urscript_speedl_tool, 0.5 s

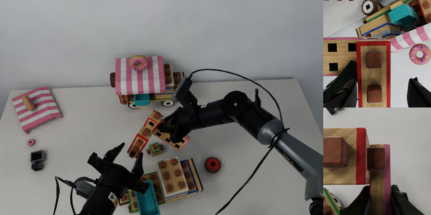R 7 596 322, -73 66 16, 40 24 88, 15. L -78 566 228, 26 42 87, -86 -30 41, 45. Camera 800, 0 84 54, 100 0 0

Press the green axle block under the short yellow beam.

speedl(in_tool([0.000, -0.001, -0.001, 0.00, 0.00, 0.00]), a=5) # right
rq_move(255) # right
speedl(in_tool([-0.030, 0.041, -0.094, 0.03, -0.09, -0.11]), a=5) # left
rq_move(138) # left
